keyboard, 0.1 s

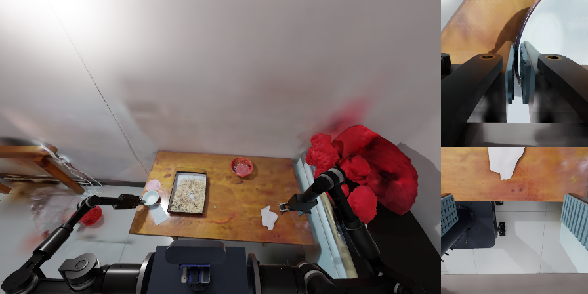R 381 943 337, -3 100 4, 100 3 -6, 84. L -522 1228 508, 40 86 33, 66 -52 55, 5. Camera 1266, 1 77 64, 100 -2 0

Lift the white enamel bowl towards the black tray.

L> x5
